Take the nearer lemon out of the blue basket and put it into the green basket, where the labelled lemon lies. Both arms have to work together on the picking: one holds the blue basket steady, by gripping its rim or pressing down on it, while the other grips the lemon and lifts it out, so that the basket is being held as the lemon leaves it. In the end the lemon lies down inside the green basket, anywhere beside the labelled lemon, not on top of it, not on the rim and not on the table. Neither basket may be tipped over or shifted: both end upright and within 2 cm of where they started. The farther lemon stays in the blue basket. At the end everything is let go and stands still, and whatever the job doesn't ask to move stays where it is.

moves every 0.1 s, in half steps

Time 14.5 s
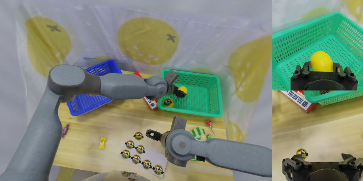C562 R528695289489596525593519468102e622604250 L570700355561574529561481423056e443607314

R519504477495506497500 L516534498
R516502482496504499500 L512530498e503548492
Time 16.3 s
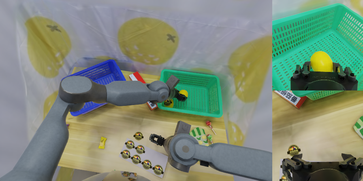C562 R532696283492597522592516463102e623602246 L573709355561574529561480423056e445620311

hold
hold
L500500500500502500521
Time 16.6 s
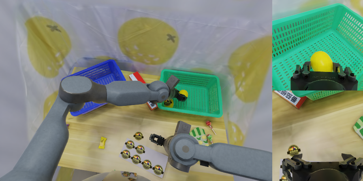C562 R532696283492597522592516463102e623602246 L573709354561574529560480423056e445620311

L500500500500502500521
L497502505500500500519
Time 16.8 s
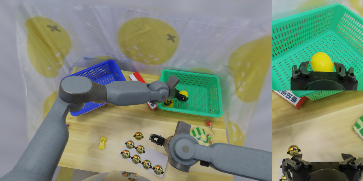C562 R532696283492597522592516463102e623602246 L574709354561573529560480423072e445620311

L497500505500500500506
L498500502
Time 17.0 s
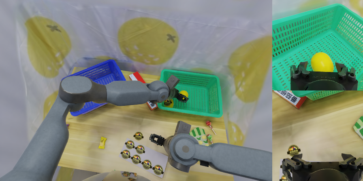C562 R532696283492597522592516463102e623602246 L574709354562573529560480423075e445620311

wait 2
L487486496
L475472492
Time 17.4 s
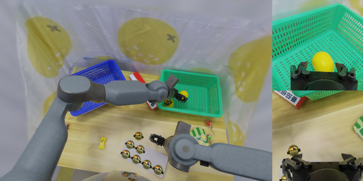C562 R532696283492597522592516463102e623602246 L571708354561574529560480423075e443618312

L461438479
L453414466
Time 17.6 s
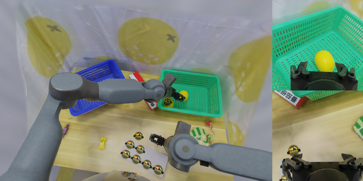C562 R532696283492597522592516463102e623602246 L566702353561574529561480423075e437615312

L461392467e426466504
L471388470e439464501
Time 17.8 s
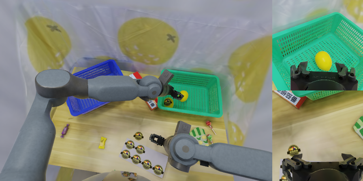C562 R532696283492597522592516463102e623602246 L562691351560574529561480423075e430611313

L484400476
L488418484
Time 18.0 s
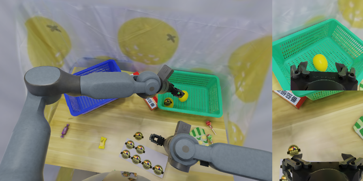C562 R532696283492597522592516463102e623602246 L560682349561574529561480423075e426608313

L494458487
L501484494
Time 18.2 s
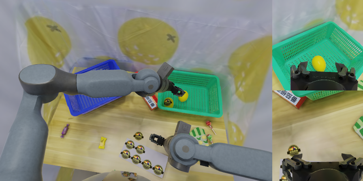C562 R532696283492597522592516463102e623602246 L559678349561573529560480423075e424606313

L501500494
hold
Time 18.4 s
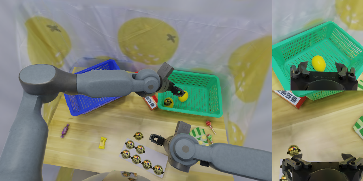C562 R532696283492597522592516463102e623602246 L559678349561573529560480423075e424606313

hold
hold
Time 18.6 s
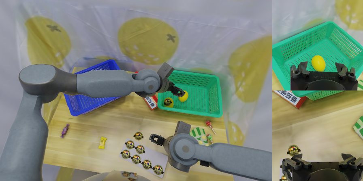C562 R532696283492597522592516463102e623602246 L559678348561573529560480423075e424606313

hold
hold
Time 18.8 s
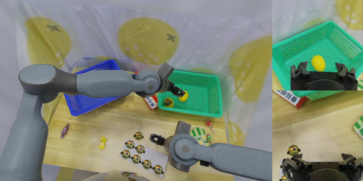C562 R532696283492597522592516463102e623602246 L559678348561574529560480423075e424606313

hold
hold
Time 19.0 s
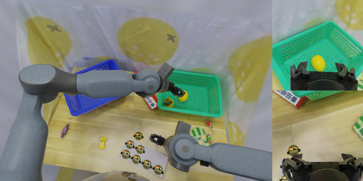C562 R532696283492597522592516463102e623602246 L559678348561574529560480423075e424606313

hold
hold
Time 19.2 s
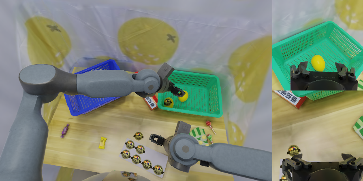C562 R532696283492597522592516463102e623602246 L559678348561574529560480423075e424606313

hold
hold
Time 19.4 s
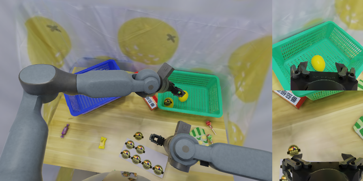C562 R532696283492597522592516463102e623602246 L559678348561574529560480423075e424606313

done
